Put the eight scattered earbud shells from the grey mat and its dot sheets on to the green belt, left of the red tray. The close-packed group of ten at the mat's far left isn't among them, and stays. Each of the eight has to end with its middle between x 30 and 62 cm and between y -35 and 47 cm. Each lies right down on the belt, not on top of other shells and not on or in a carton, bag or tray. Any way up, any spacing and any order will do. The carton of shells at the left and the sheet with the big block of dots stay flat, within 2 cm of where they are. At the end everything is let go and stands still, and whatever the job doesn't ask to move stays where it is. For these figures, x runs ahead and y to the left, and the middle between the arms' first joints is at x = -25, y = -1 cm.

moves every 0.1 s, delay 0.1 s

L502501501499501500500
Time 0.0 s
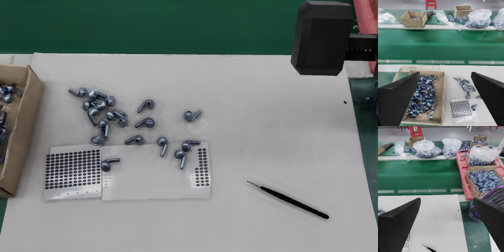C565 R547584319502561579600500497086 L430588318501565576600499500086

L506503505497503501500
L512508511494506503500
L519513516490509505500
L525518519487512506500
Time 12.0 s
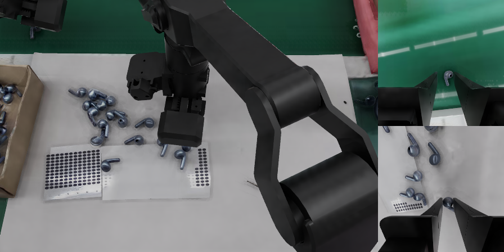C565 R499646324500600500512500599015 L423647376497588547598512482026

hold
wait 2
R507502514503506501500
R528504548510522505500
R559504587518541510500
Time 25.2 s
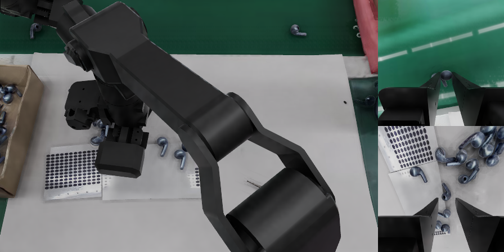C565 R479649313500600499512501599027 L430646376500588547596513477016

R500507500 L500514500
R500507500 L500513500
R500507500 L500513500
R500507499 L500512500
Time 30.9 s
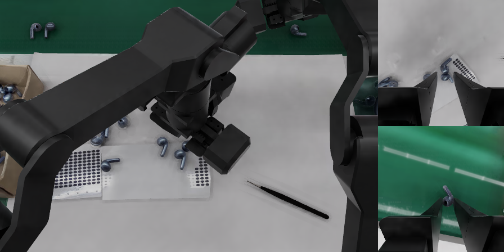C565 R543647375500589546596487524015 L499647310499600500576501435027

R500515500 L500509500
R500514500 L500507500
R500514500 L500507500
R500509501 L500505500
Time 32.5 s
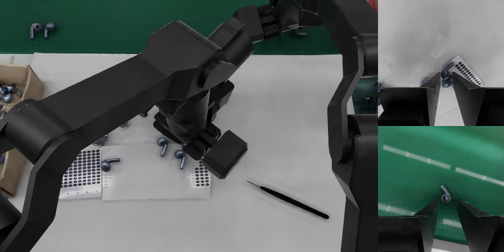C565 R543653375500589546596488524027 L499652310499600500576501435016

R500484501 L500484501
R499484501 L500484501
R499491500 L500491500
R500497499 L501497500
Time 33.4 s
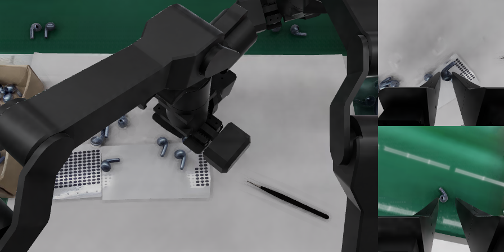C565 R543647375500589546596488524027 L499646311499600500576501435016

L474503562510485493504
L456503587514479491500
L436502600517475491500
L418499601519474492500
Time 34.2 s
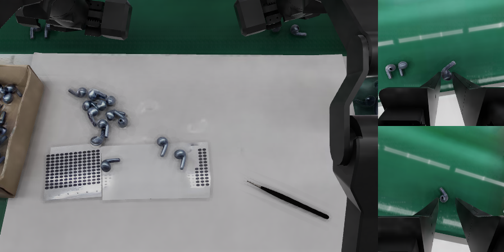C565 R543647375500589546596488524027 L449647370505591542599501486015

L479498512504496500500
L498500502
hold
hold
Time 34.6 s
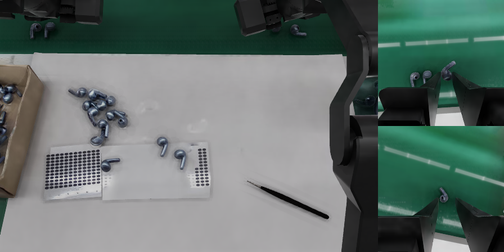C565 R543647375500589546596488524027 L441647375503588547600501493015

hold
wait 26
R489501495498499501500
R459503477493497503500
R425505452486495504500
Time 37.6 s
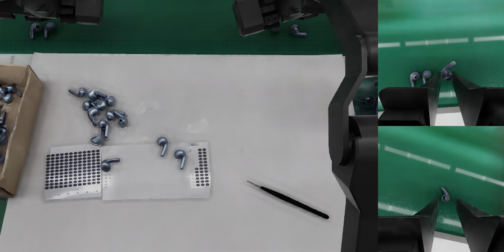C565 R540647373499590544596489525027 L441647375503588547600501493015

R403507426480493503500
R401505405477492501500
R415502394477493498500
R436500396480494495500
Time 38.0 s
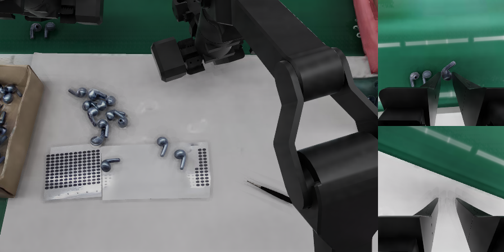C565 R503648342494598518593499536027 L441647375503588547600501493015

R460498414484496494500
R480498445490498495500
R494498478496499498500
R500500496
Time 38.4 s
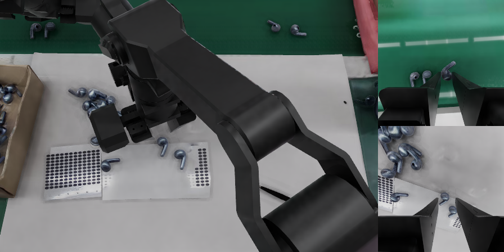C565 R489646313501600499591500540027 L441647375503588547600501493015

hold
hold
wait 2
R499505500 L500504500
R499508501 L500509500
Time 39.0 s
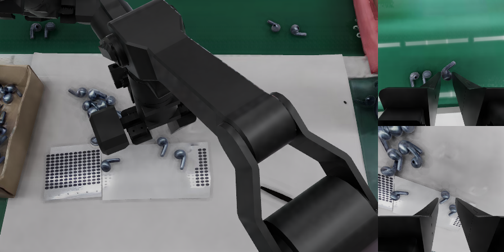C565 R489646312501600499591500541027 L441647375503588547600501493015

R499510500 L500511500
R500508500 L499513500
R500507500 L499512500
R500507500 L500512500
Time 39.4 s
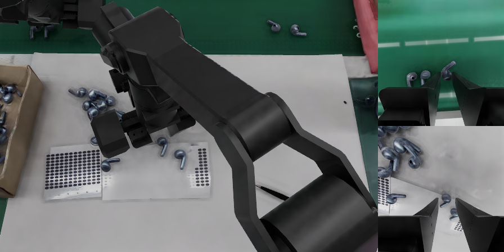C565 R489650312501600499591500541027 L441651376503588547600501493015

R500506500 L501512500
R500505500 L500513500
R500504500 L500509500
R500504500 L500506500
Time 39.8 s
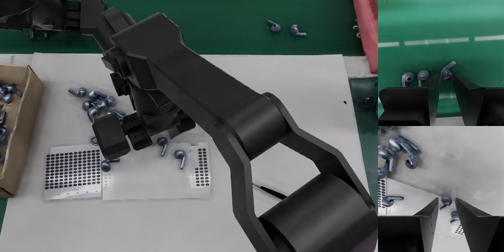C565 R489652312501600499591500541027 L440655376503588547600501493015

R500503500501500500491 L500502500500499500514
R500501500501500500491 L500501500499499500513
R500500500500500500488 L500499500499500500509
R500499500500500500492 L500497500
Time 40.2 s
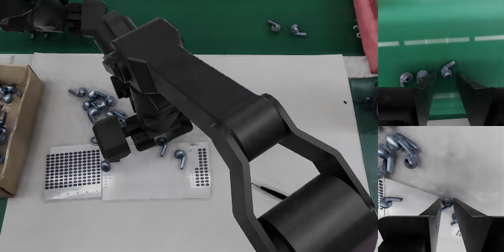C565 R489653312501600500591500541018 L440656376503588547600500493029

R500498501500500500493 L500494499
R500498501500500500494 L500493499
R500497500500500500494 L500492500
R500498500500500500494 L500494500
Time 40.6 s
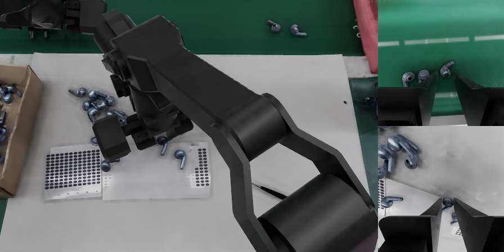C565 R489652312501600500591500541016 L440654376503589546600500493027

R500493500500500500504 L500491500
R499488500 L500487500
R499484501 L500484500
R500484501 L500485500
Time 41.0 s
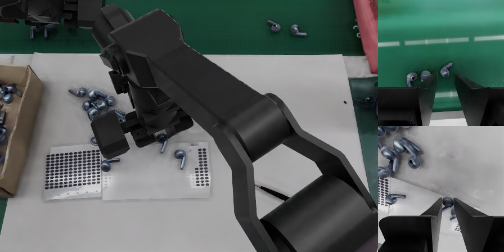C565 R489649312501600499591499541015 L440650376503589546600500493027

R500491501 L500491500
R500497500 L500497500
L500501499
hold
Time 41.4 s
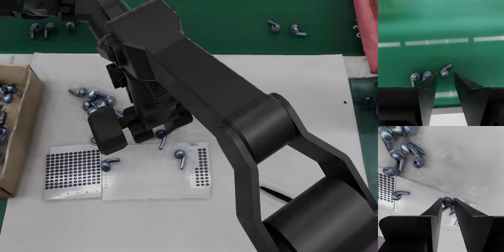C565 R488646312501600500591499541015 L440647376503589546600500493027

hold
hold
hold
R502500510502501501500
R510501535506505504500
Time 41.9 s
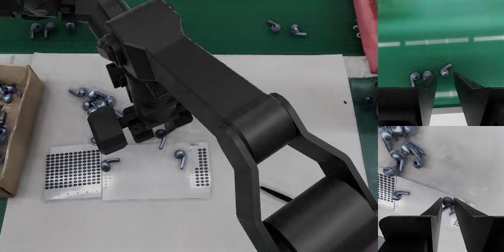C565 R488646313500600500591500541015 L440647376503589546600500493027

R524501568512510507500
R543499593517513508500
R563496604521515507500
R578494601522516505500
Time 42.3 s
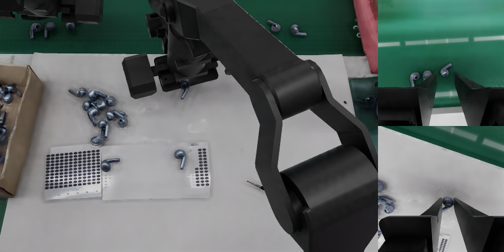C565 R501647341493598518596502527015 L440647376503589546600500493027

R584492587521515502500
R576492565517512500500
R550495538511507499500
R520498515505503500500
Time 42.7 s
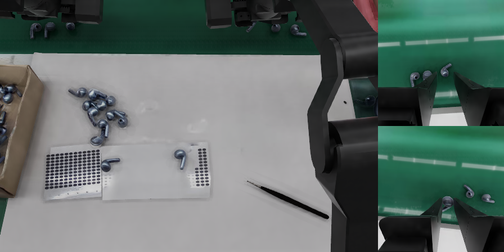C565 R531645373496590544600500509015 L440647376503589546600500493027

R503501503
R499502499
hold
hold
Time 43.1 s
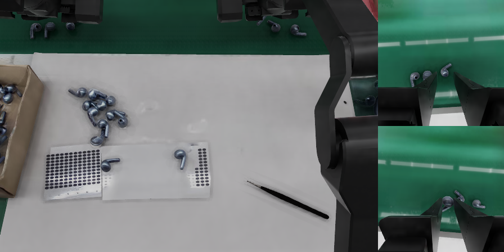C565 R534645375497588547600499508015 L440647376503589546600500493027

hold
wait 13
L504500496499501500500
L514499485497505501500
L526500468493509502500
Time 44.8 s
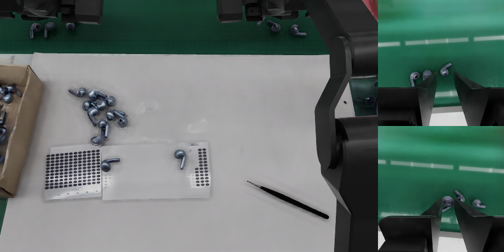C565 R534645375497589546600499507015 L440647375503589546600500493027

L536500451490514504500
L540501437487517505500
L539502425486519506500
L535503416485520506500
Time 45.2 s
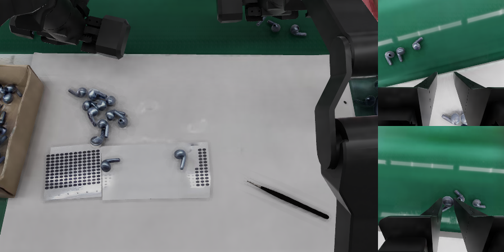C565 R534645375497588546600499507015 L455646354506595531596503472027

L527503412485521506500
L519503413485520507500
L511504420487518506500
L504504431489515505500
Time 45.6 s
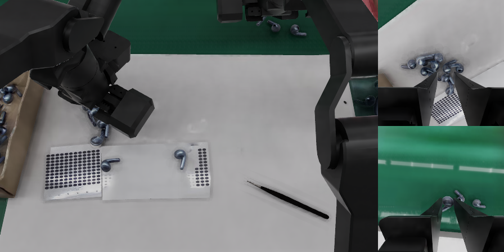C565 R534645375497588546600499507015 L465646320504599510584502446027

L500503447492512504500
L499501468495508503500
L500500487498503501500
L500500497
